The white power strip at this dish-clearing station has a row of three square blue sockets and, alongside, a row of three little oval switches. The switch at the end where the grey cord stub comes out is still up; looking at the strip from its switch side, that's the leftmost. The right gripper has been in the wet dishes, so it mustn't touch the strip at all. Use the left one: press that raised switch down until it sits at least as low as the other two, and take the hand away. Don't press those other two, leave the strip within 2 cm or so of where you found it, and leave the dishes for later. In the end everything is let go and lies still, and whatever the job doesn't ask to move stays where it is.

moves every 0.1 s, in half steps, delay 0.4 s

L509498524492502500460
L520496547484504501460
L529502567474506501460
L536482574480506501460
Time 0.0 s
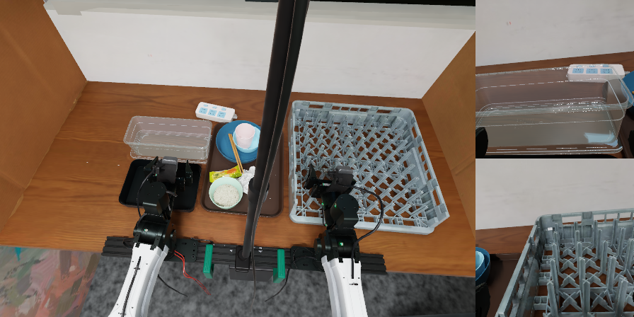C557 R573682359500507600600508500093 L450681365505514599599515492092

L538462582486504499460
L527464561494502498477
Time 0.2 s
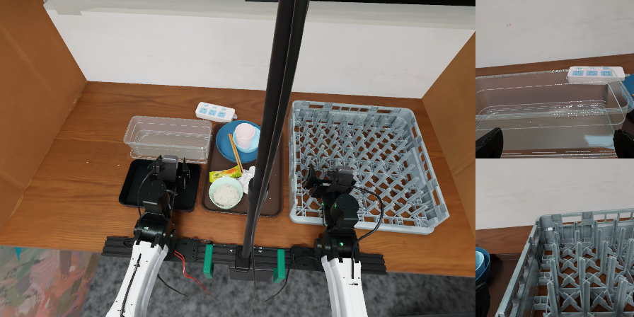C557 R573682359500507600600508500093 L451682367506516598598515492063

L527462563494502496500
L532464571492502496500
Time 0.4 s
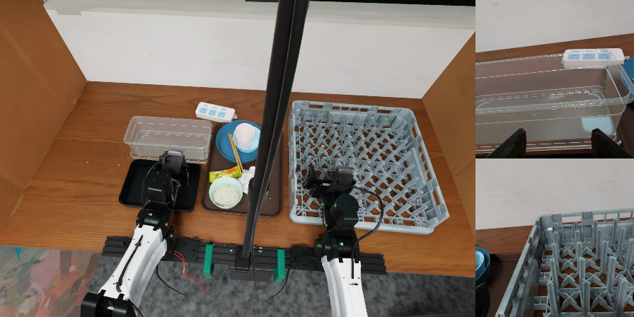C557 R573682359500507600600508500093 L453686373507527596598516488033

L538458586490504497500
L529468563494504496500
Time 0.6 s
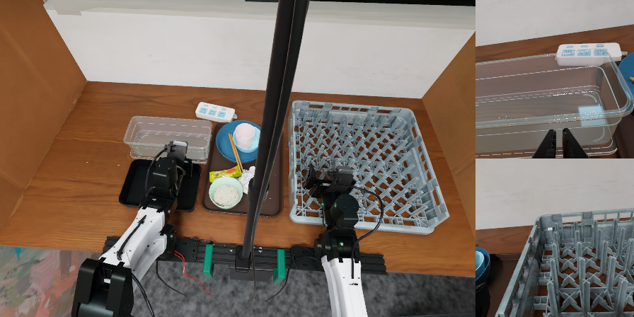C557 R573682359500507600600508500093 L456686379508534594598516486002

L531472563494504496500
L538470572492506496500
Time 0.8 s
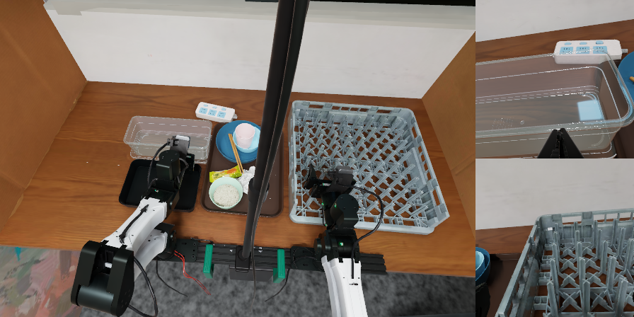C557 R573682359500507600600508500093 L458686383508538592598515485000

L546472588488508497500
L537472566494506496500
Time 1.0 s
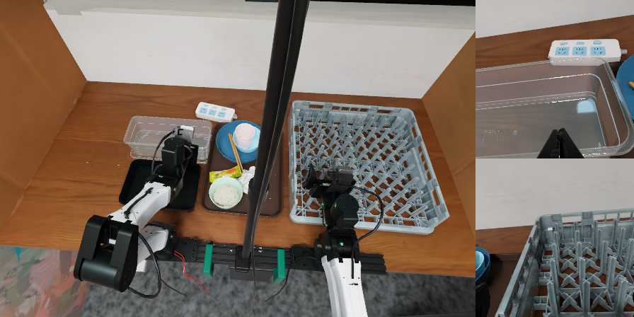C557 R573682359500507600600508500093 L460686389509544590597515483000

L541474566494508496500
L544480572490508497500
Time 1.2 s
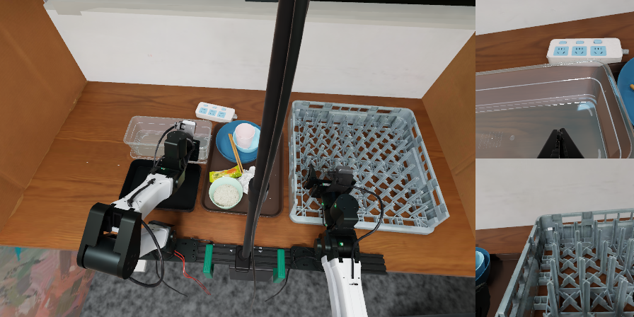C557 R573682359500507600600508500093 L461686393508547588597514483000

L552480587486510495500
L543478566492508494500
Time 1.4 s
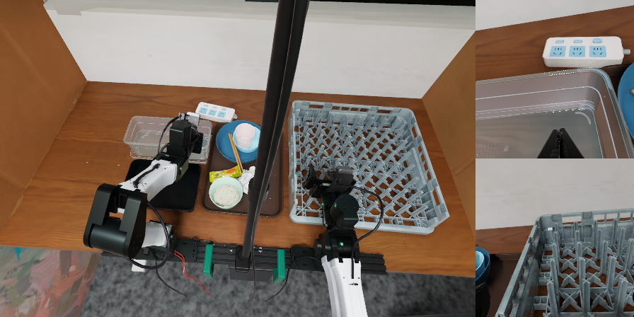C557 R573682359500507600600508500093 L463686400509552585597514481000

L545480566494508494500
L548486572490508495500
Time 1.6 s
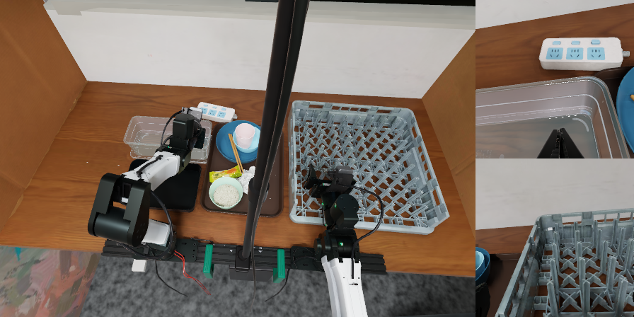C557 R573682359500507600600508500093 L465686404509556582597514480000

L552492587486510495500
L543488566492508494500
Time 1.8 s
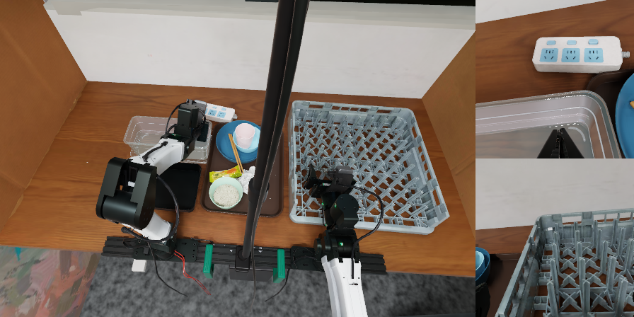C557 R573682359500507600600508500093 L467687410510561578597513478000

L543490566494508494500
L548494572490508495500
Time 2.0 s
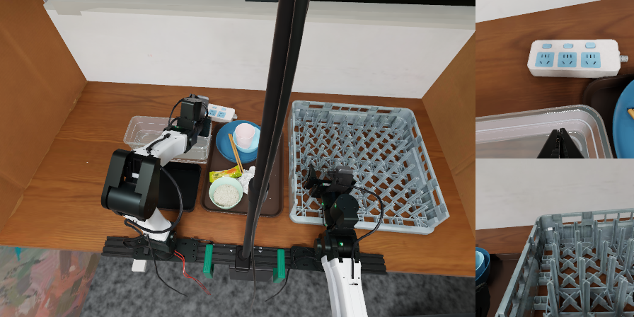C557 R573682359500507600600508500093 L469688414510564576597512477000

L552502587486510495500
L545500564492508494500
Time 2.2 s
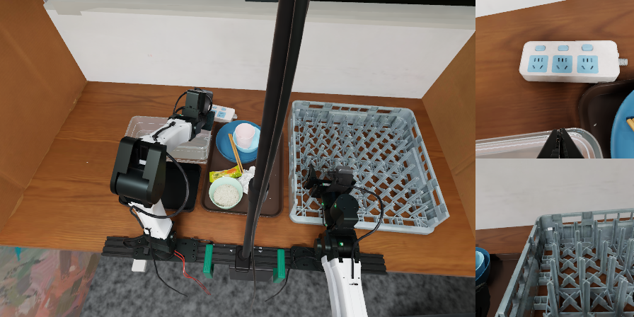C557 R573682359500507600600508500093 L472689420511569571596510475000

L545506562492508494500
L547512566490508495500
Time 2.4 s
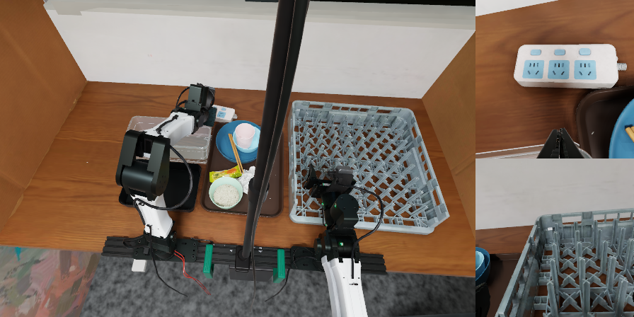C557 R573682359500507600600508500093 L474690425512572568596509474000

L552522580486508495500
L543520558490508495500
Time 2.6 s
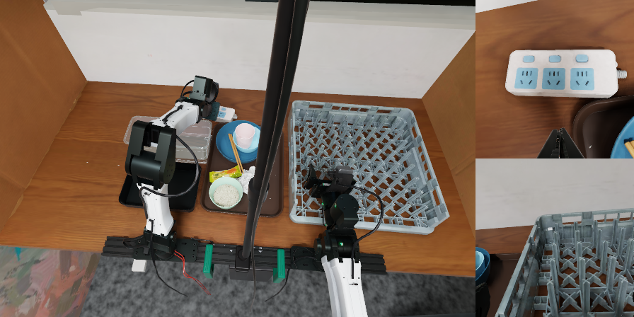C557 R573682359500507600600508500093 L476692431512576564596508472000

L541524552492508494500
L538526548490508495500
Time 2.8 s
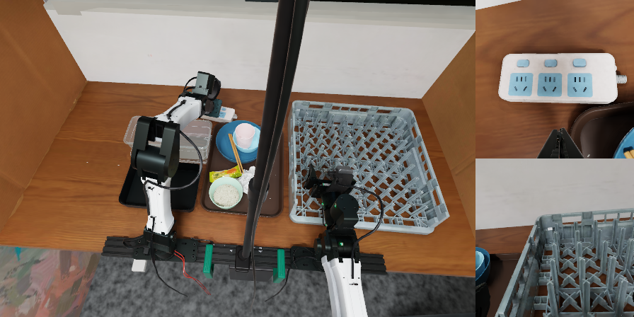C557 R573682359500507600600508500093 L478694435513579561595507471000

L539530550490508495500
L536534542492508494500
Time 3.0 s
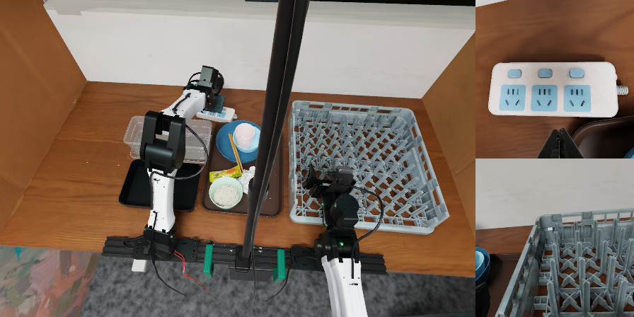C557 R573682359500507600600508500093 L480697440513582556595505470000

L530522531496506494500
L525514525498506494500
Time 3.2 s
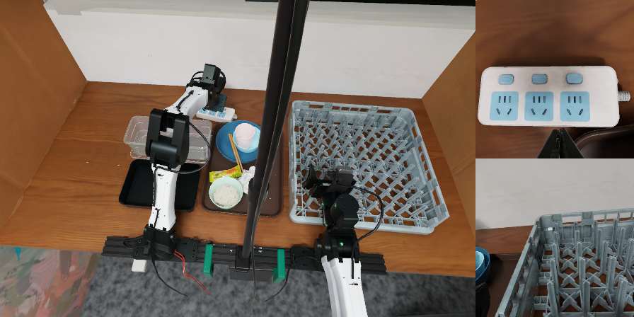C557 R573682359500507600600508500093 L482700443514584552595504469000

L523510521500506496500
L521514519500506496500
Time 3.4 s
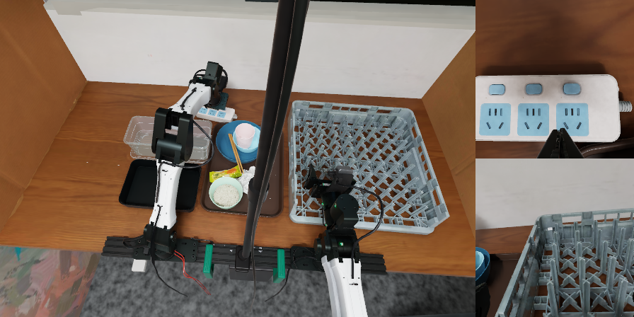C557 R573682359500507600600508500093 L483704447514587548595502468000

L519518513498504496500
L519518513498504496500
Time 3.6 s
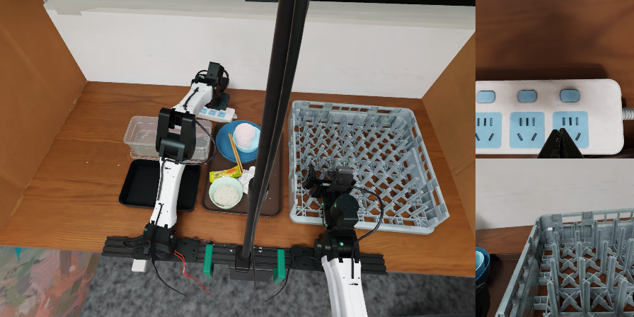C557 R573682359500507600600508500093 L484707448515588546594501467000

L519514513
L519514515500506496500
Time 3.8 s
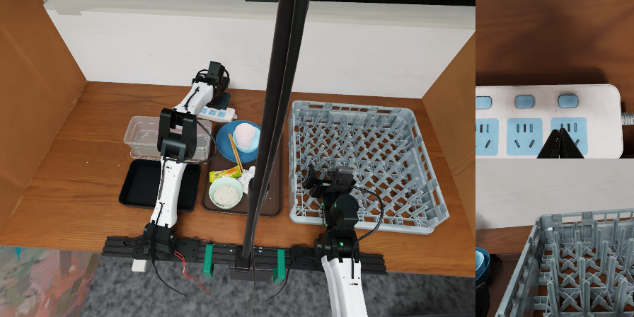C557 R573682359500507600600508500093 L485708450516588545594500467000

L517510513
L517506511
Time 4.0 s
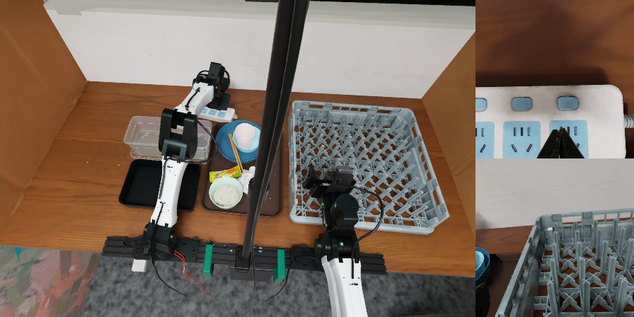C557 R573682359500507600600508500093 L485710450516589544594500467000

L514502509
L514498509
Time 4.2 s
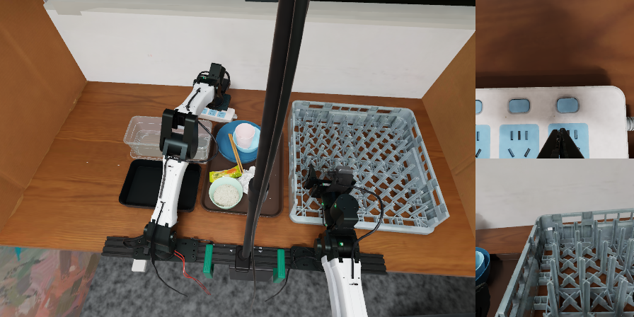C557 R573682359500507600600508500093 L485711450516589543594499467000

L512498509
L512500509
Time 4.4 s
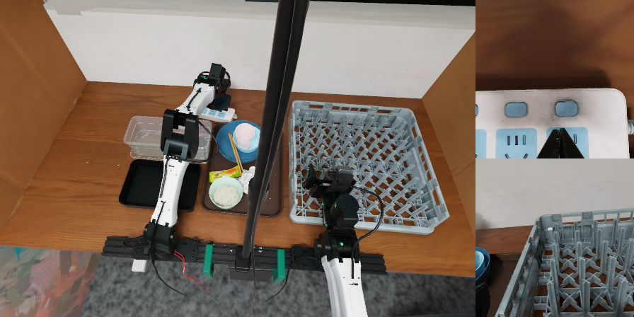C557 R573682359500507600600508500093 L486712451516589542594499466000

L512500509
L512500509
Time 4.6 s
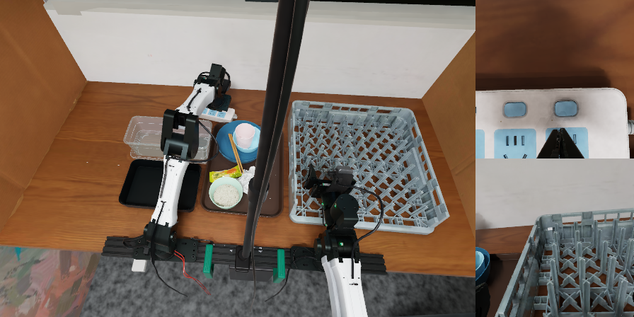C557 R573682359500507600600508500093 L486712451516589542594499466000

L512500509
L512500509
L510500505
L508500504
L506498502
L506498502
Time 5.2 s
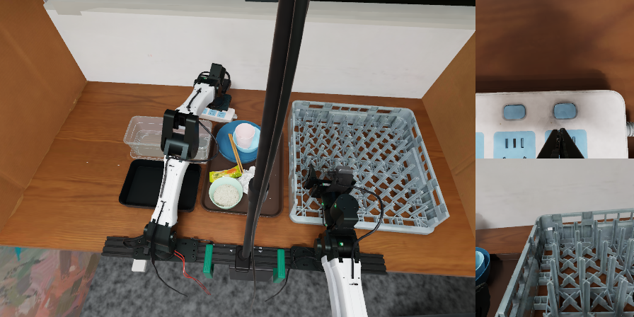C557 R573682359500507600600508500093 L486712451517589543594498466000

L506498502
L506498502
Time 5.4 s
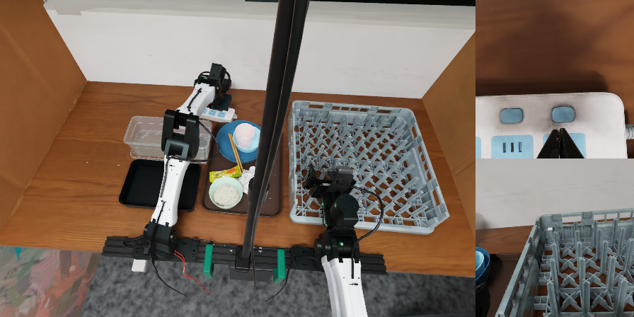C557 R573682359500507600600508500093 L487712451518589542594498465000

L506498502
L506498502
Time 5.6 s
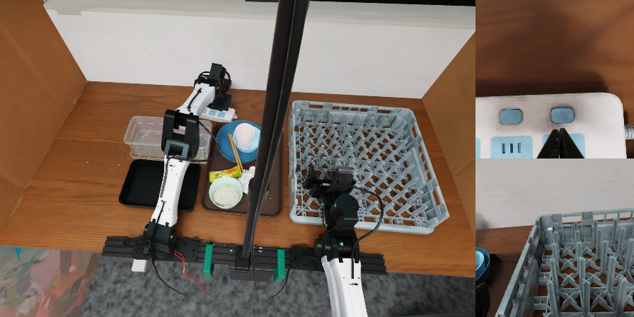C557 R573682359500507600600508500093 L487712452518589543594498465000

L506498502
L506498502
L504500500
L504500498
L504500498
L504502498
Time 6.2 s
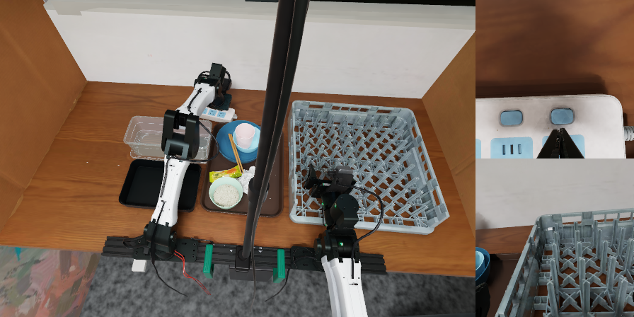C557 R573682359500507600600508500093 L487712452518589543594498465000

L504502498
L504502498
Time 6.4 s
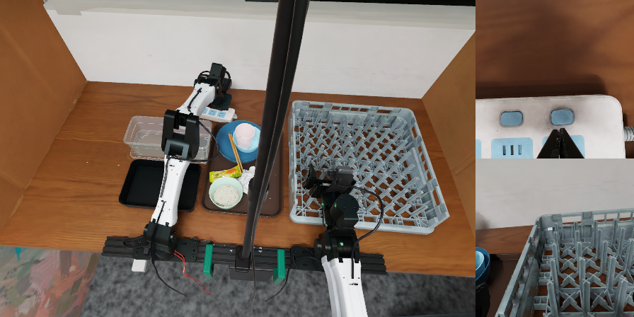C557 R573682359500507600600508500093 L487712452518588543594498465000

L506504504
L508508508502500500500
L508506508
L510508509504502498500
L511508513506502498500
L510508509
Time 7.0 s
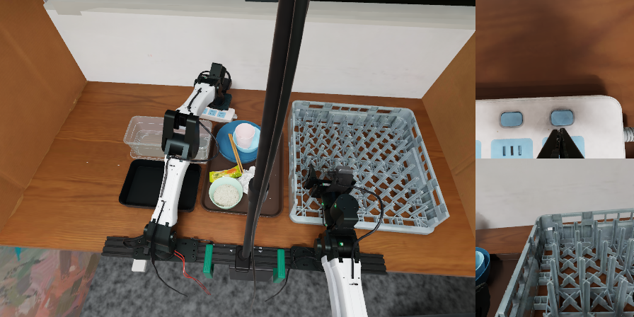C557 R573682359500507600600508500093 L487712452518588543594498465000

L508514504
L508518500
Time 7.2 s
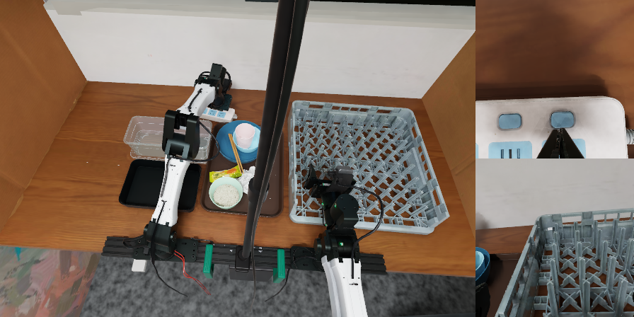C557 R573682359500507600600508500093 L487713452518589543594498465000

L506522498498500500500
L506530494
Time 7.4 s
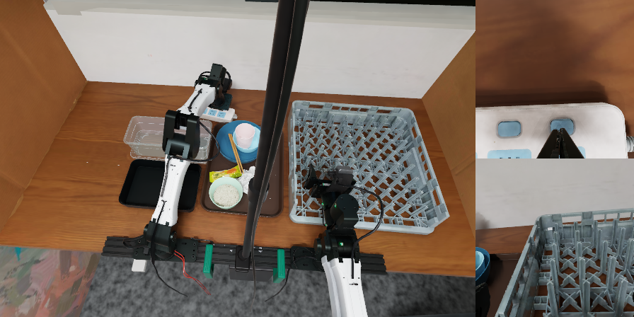C557 R573682359500507600600508500093 L487713454519588544594498465000

L504534492492500502500
L503534490492500502500
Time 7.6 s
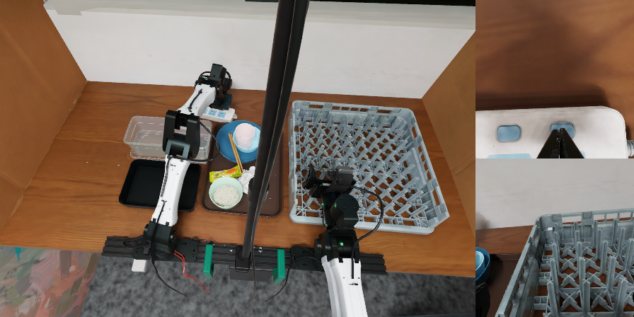C557 R573682359500507600600508500093 L488713454519587545594498465000

L504530492494500502500
L506520496
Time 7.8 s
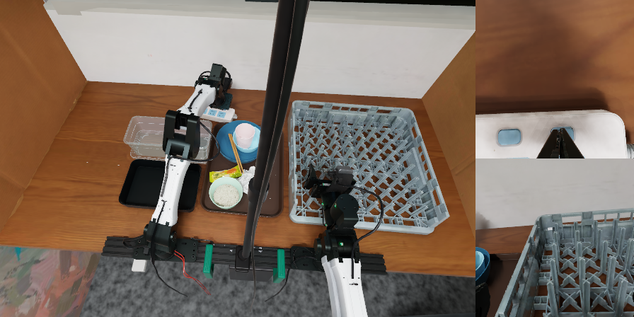C557 R573682359500507600600508500093 L488713455519587546594498465000

L506524494496500502500
L504530492
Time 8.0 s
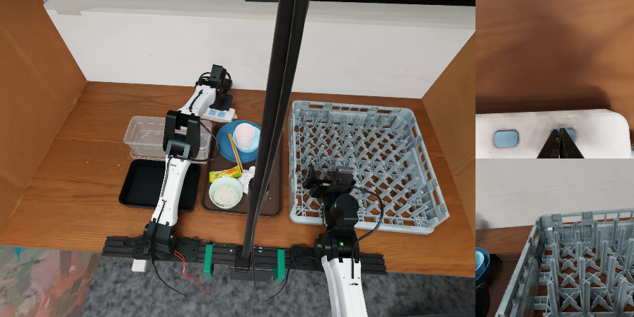C557 R573682359500507600600508500093 L488716454519588544594498465000

L503534490494500502500
L503540488490500502500
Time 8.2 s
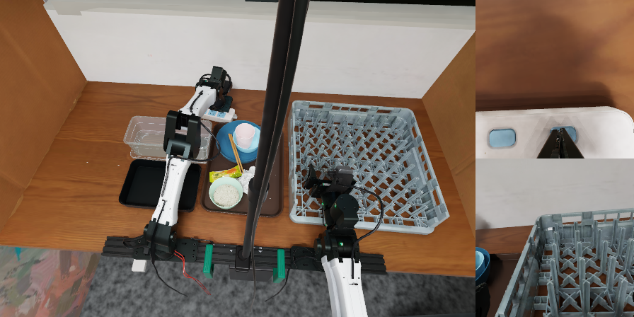C557 R573682359500507600600508500093 L488717454519588544594498465000

L503540486490500502500
L501544484490500502500
L501546482488500505500
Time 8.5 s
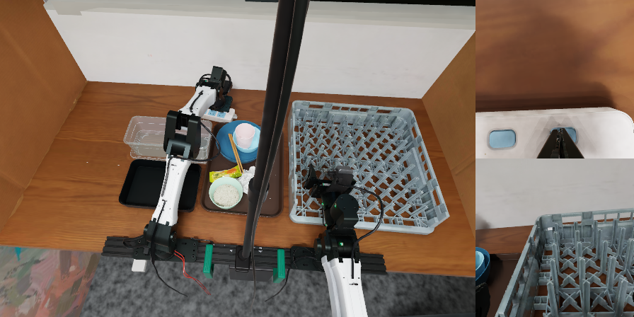C557 R573682359500507600600508500093 L488717454519588544594498465000

L501548480488500505500
L499552478486500505500
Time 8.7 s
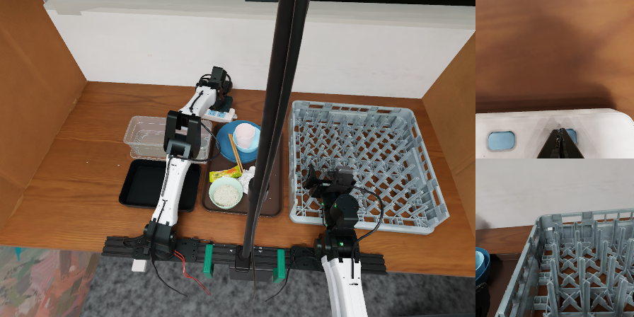C557 R573682359500507600600508500093 L488717454519588544594498465000

L499558476486500505500
L499560476484500505500
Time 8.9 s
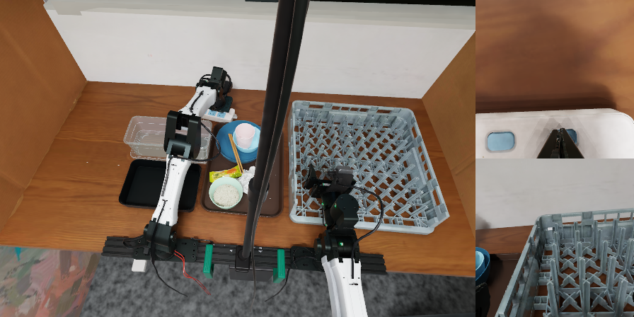C557 R573682359500507600600508500093 L488718454519588544594498465000

L499566474482500505500
L497570472482500505500
L497572472482500505500
L496578468480500507500
L496584466478500507500
L496586464478500507500
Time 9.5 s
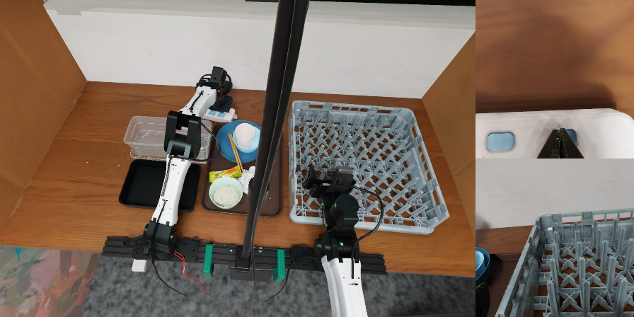C557 R573682359500507600600508500093 L488718454519588543594498465000

L500500500500500500500
hold
L500504496
L500506496
L500484496500500500500
L500462496502500500500
L497422488506500498500
L495382482510500498500
L488348461514500495537
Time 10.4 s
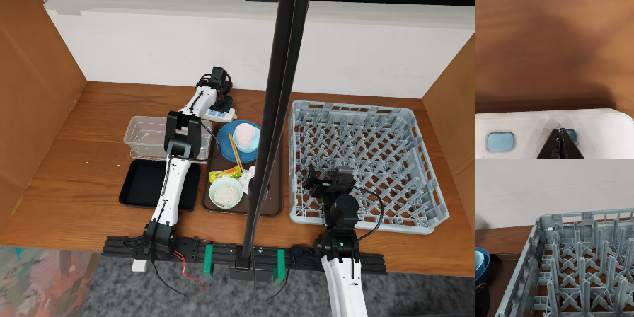C557 R573682359500507600600508500093 L488718454519588543594498465000

L491362472516500495537
L484360459516500495522
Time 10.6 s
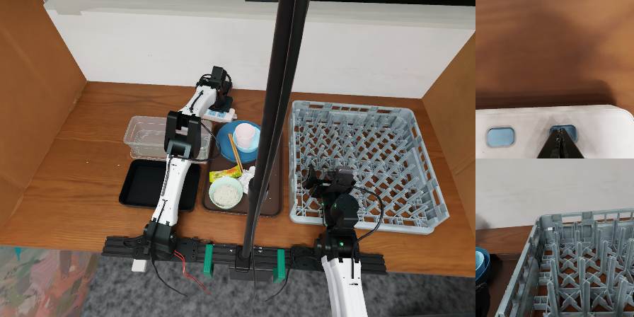C557 R573682359500507600600508500093 L487717454518589542594497465000

L477386433512500497539
L467396408510500498538
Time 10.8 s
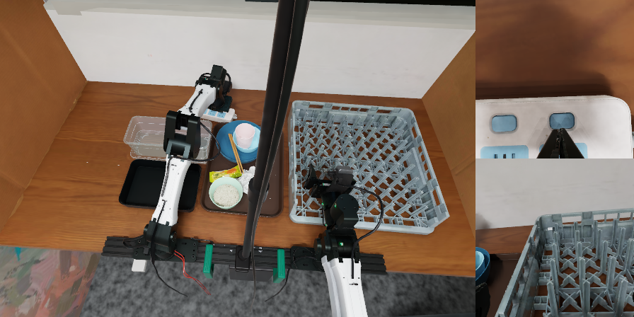C557 R573682359500507600600508500093 L487714451518590540594497465008

L470400417514500495536
L475408431516500495519
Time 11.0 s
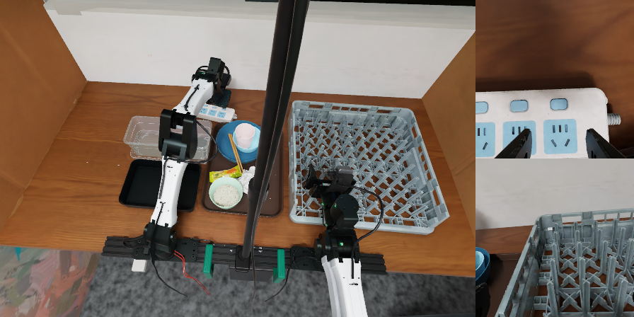C557 R573682359500507600600508500093 L487702449519587545593498464036

L482440457512500497509
L485470475
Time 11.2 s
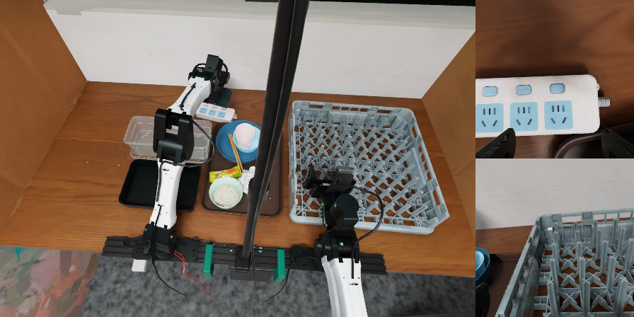C557 R573682359500507600600508500093 L485696443519587545593497464065

L487484489
L488484491
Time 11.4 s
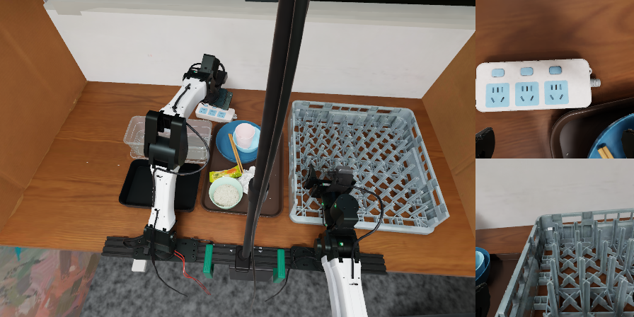C557 R573682359500507600600508500093 L484689437521585548593498464087

L488482493
L488482493
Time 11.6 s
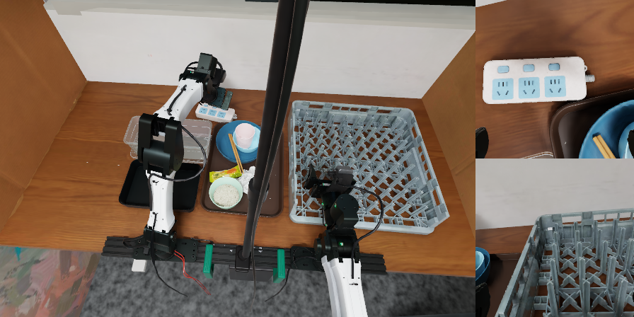C557 R573682359500507600600508500093 L483685434521584550593498463091

L488482493
L488482493
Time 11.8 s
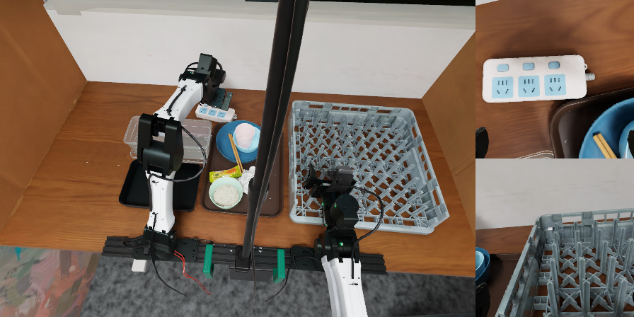C557 R573682359500507600600508500093 L483685434521584549593498463091

L488482493
L490480495
L492478496
L496484498
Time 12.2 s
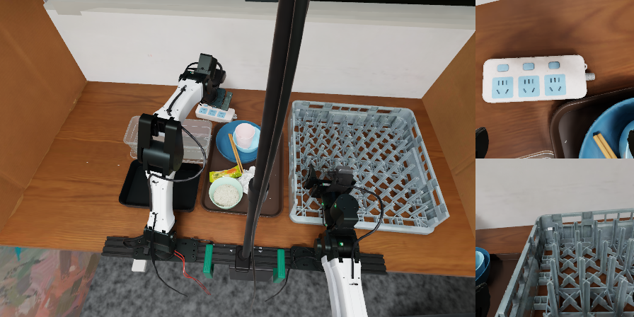C557 R573682359500507600600508500093 L483685434521584549593498463091

L498494498
hold
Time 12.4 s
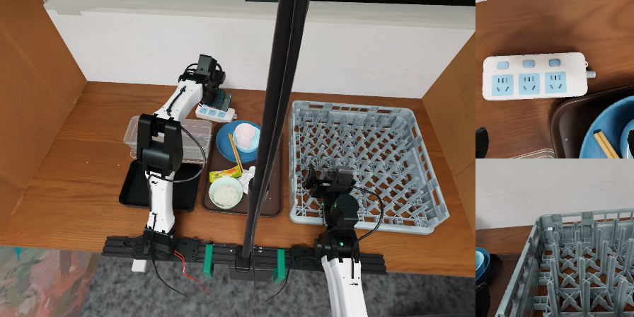C557 R573682359500507600600508500093 L482685433521584549593498463091

hold
hold
